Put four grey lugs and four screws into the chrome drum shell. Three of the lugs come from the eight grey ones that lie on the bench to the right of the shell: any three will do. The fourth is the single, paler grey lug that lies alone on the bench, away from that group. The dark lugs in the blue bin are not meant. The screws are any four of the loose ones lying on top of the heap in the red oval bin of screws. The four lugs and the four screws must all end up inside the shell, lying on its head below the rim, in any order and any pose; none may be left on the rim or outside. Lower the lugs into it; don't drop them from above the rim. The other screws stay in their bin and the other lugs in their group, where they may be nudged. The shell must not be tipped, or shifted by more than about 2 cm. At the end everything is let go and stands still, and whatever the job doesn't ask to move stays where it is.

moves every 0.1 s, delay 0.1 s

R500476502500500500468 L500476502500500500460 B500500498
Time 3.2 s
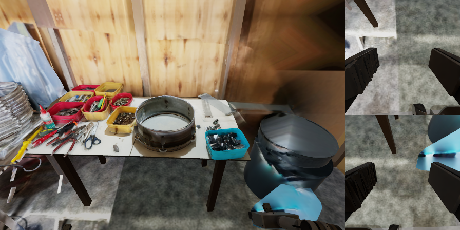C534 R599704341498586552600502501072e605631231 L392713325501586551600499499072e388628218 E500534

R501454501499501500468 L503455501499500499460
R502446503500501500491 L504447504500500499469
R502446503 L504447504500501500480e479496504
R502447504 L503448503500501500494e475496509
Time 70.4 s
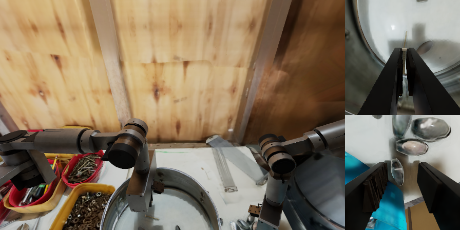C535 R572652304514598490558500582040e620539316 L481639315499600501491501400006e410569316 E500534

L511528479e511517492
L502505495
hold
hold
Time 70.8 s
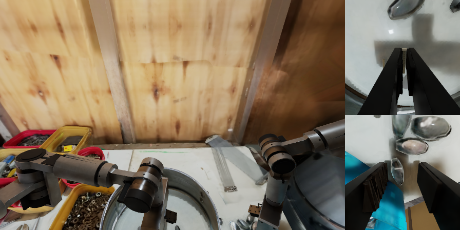C535 R572652304514598490558500582040e620539316 L488652306500600500488500401006e417579312 E500534

hold
R502502496499503500500 L500501500
R505503491499505500500 L500503501500500501495
R503507494 L500506501
R501512498 L500507500
R501513500 L499507499
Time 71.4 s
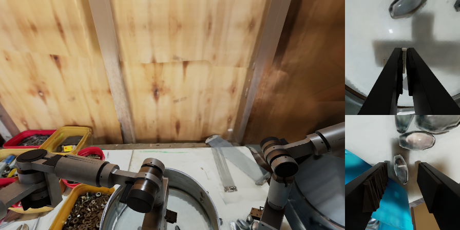C535 R572654301513598489561501579040e620540316 L488653307499600500489500401006e417579312 E500534

R501511500 L500508499
R500510499 L500509500
R500505499500500500460 L500505500500500500514
R500501500500500500460 L500502500500500500510
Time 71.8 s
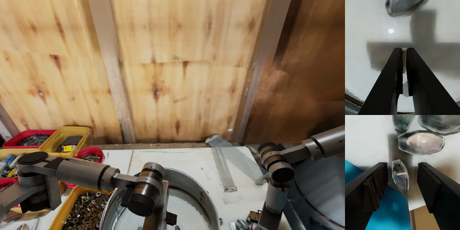C535 R572659301513598489561501579031e619542317 L488656307499600500489500401010e417581312 E500534

R500500500500500500479
R500500499500500500479
R500500500500500500479
hold
R499485500 L498477500
R499469500 L497453502
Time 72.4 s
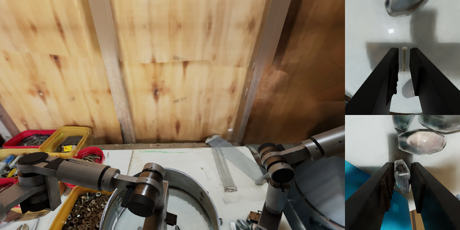C535 R573658301514598488561501579021e619542317 L487655307499600500488500401015e417580312 E500534

R495464502501505501490 L493447508500498499500
R491465502502511503490 L486450512500497499500
R485465503503514503490 L476455517500497500500
R481465503503515503490 L469460523500496500500
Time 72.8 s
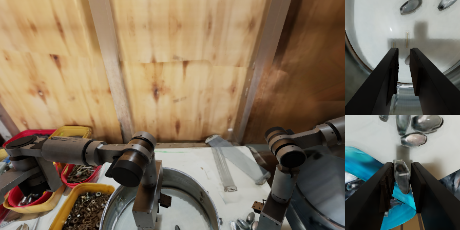C535 R570643301511599489570501571021e623534314 L482634310499600500491500400015e413570316 E500534

R472467504504515503490 L465465526500495499500
R466468505504515502490 L462469527501496499500
R459469505503514502490 L462470527501496500500
R454470505504515502490 L461470527500495500500
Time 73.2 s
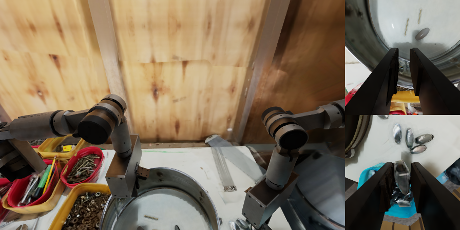C535 R558629302505600492585500553021e618527313 L466619321499600500497500400015e399563318 E500535

R453470505504515502490 L461470527500496499500
R452470505504514502490 L460469528500496499500
R452470505504515502490 L461469527500495500500
R452471504504515501490 L462470527500495500500
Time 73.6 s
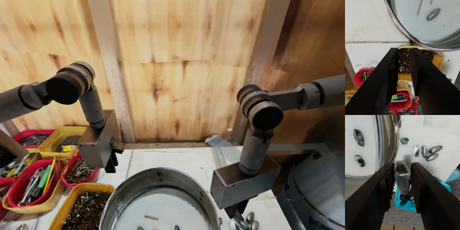C535 R537616305500600497595500531021e604521313 L449606332499600500503500400015e386557318 E500535

R473484502502507501490 L479483515
R493496500 L495496503
Re499496498
Re498496498
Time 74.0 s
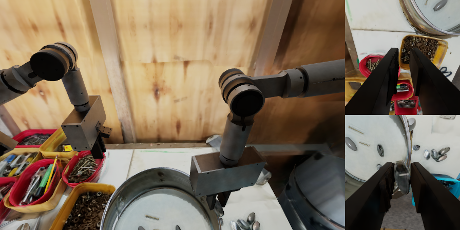C535 R527610305499600500598501521021e596517312 L441600338499600500506500400015e381553317 E500535

hold
hold
hold
hold
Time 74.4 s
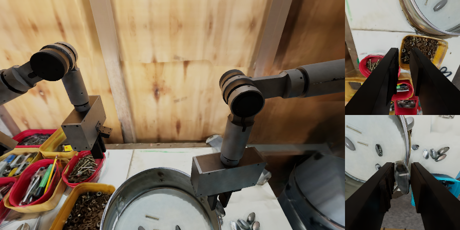C535 R527610305499600500598501521021e596517311 L441600338499600500506500400015e381553317 E500535

L498505504e497501499
L492521513498500499500e489503497
L481541525497500498500e479506494
L467557534497499498500e472509491
L450566538e469509488
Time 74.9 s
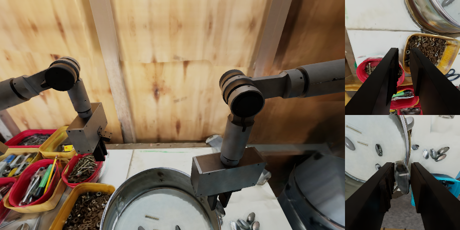C535 R527610305499600500598501521021e596517311 L436612345502600497505497400015e375555315 E500535

L437568538501499501500e469508487
L432562532503499503500e472507486
L437548522502499503500e478505488
L458528512501499502500e487503493
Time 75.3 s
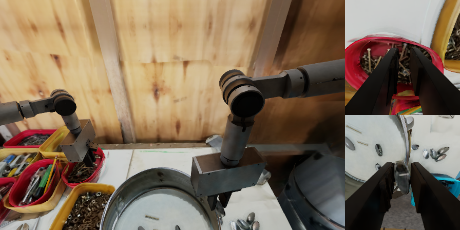C535 R527610305499600500598501521021e596517311 L411639361501600499505499400015e363558310 E500534

L483511504e495501497
L496502500
hold
hold
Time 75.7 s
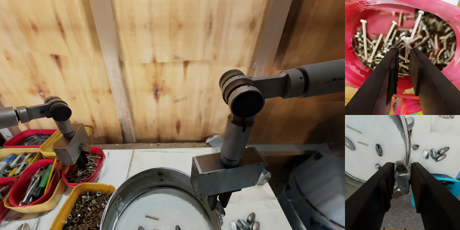C535 R527610305499600500598501521021e595518311 L403644363499600500506500400015e360559308 E500534

hold
R495505502e493504502
R481518505502500499490e478518506
R464535504503501499490e460536509
R451551498e449552508
R446561488500502500490e444563502
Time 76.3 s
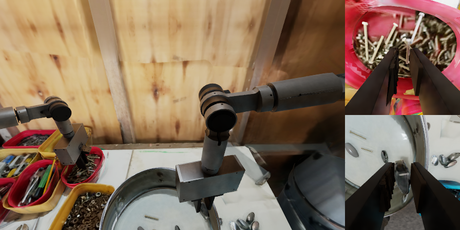C535 R516621308499600503598500521021e584528313 L403644363499600500506500400015e360559308 E500534

R447563477498504500490e446568493
R454559470497504500490e454564486
R467547469497504500490e466551484
R482530477497503499490e480531488
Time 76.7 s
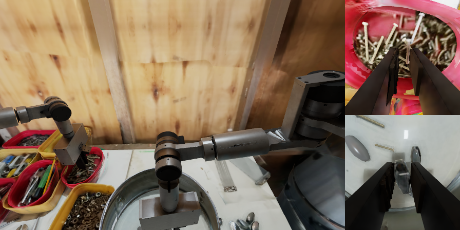C535 R495645299499600502599501516021e564552311 L403644363499600500506500400015e360559308 E500534

R494511490e492512495
R499502497
hold
hold
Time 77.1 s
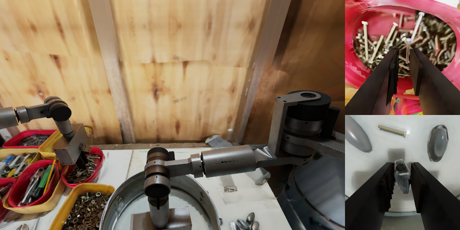C535 R492650295500600500599500514021e559559308 L403644363499600500506500400015e360559308 E500534

hold
L500501500
L500502499
L499502499
L500502499
L500502498
L499502498
L499502499
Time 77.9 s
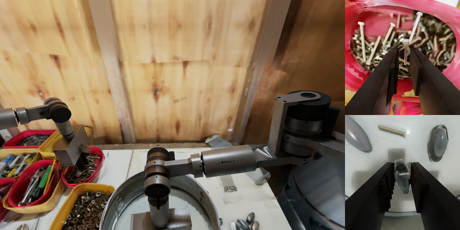C535 R492650295500600500599500513021e559559308 L403645362500600500506500400015e360559308 E500534

L500503499
L500503499500501501500
L499502499
L500502499
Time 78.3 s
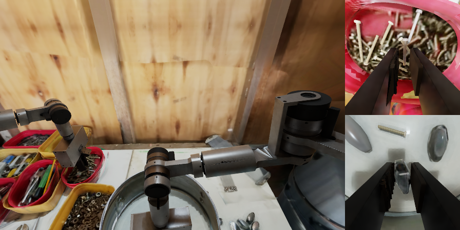C535 R492650295500600500599500513021e559559308 L403646362499600500506500400015e360559307 E500534

L500502499
L500502499
L500503500
L500503500
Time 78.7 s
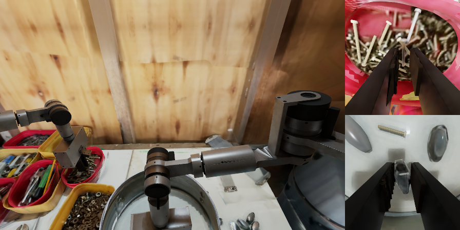C535 R492650295500600500599500513021e559559308 L403647361499600500505500400015e360559307 E500534

L500502500
L500502500
L500503500
hold
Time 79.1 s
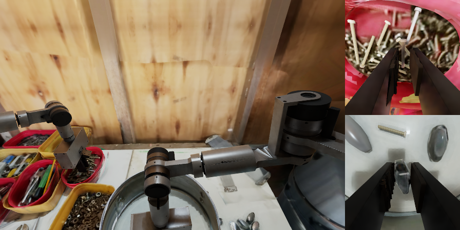C535 R492650295500600500599500513021e559559308 L403648361499600500505500400015e360560307 E500534

L500502500
L500502500
L500503499
L500503500
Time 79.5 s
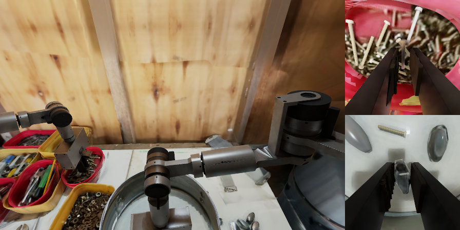C535 R492650295500600500599500513021e559559308 L403648361499600500505500400015e360560307 E500534

L500500500
L500500500
L500500500
L500499500
hold
R499505501501499501490
R499511502
R500512500
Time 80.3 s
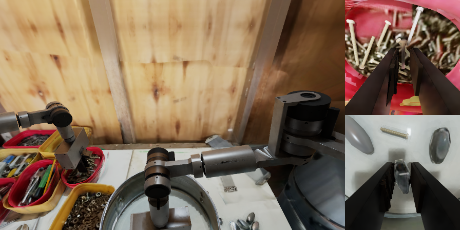C535 R491651295499600501599501514021e559560308 L403648362499600500505500400015e360560308 E500534

R500510499
R500505499500500500519 L500500500500499499484
R500501500500500500519 L500500500500499499484
R500500500500500500509 L499500499500500500495
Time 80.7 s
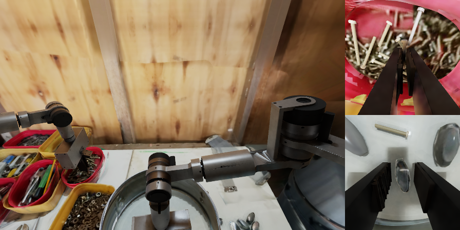C535 R491655295499600501599501514036e559562308 L403648362499600501505501400005e360560307 E500534

L500500499500500500495
L500500500500500500495
hold
R500484500 L503486498
R500468500 L506472497
R499463501 L513467495500498500495
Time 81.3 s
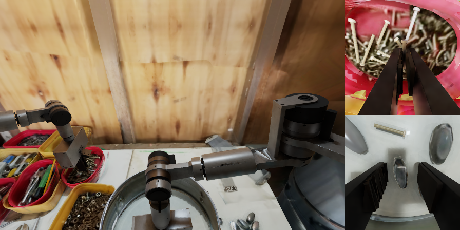C535 R492651295499600501599500514041e559560308 L403645361499600500506500400005e360559307 E500534

R499463501 L519468491500496500495
R499462501 L528469487501494499495
R499462501 L534469484501492499495
R501462502 L538469481501492500495
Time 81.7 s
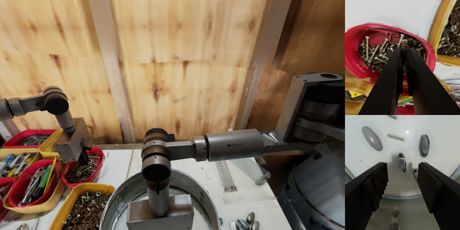C535 R492635295499600501599501514041e561550309 L412631356499600500515500401005e361554309 E500534

R504463502 L541469479501492500495
R510463502 L542470478500492500495
R514464502 L542470479500492499495
R522465503 L542470478501492499495
